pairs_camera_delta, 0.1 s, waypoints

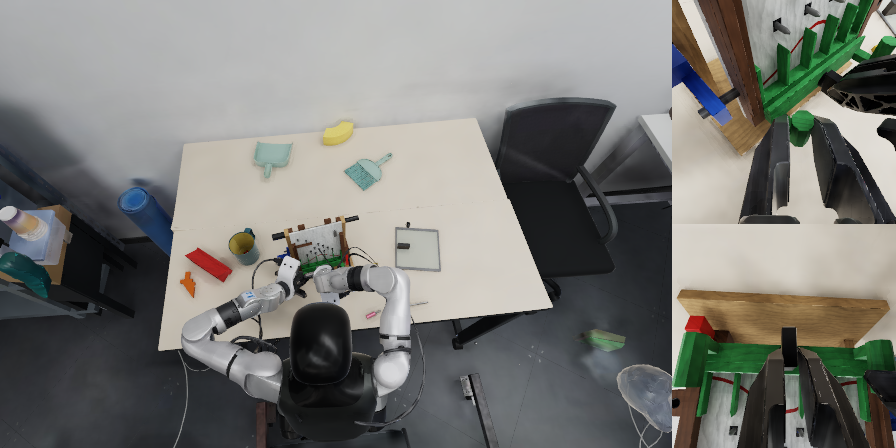R -36 147 1102, -7 -1 100, -97 25 -7, 9. L -92 151 1083, 49 -24 84, 85 33 -40, 14. Camera 1110, -2 -48 -88

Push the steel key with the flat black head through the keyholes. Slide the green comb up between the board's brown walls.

R: rotation rx=-0.1 ry=-0.1 rz=-0.2 grip=-9 | L: position x=+0 y=-1 z=+0 rotation rx=+0.7 ry=+0.2 rz=-0.1 grip=-14
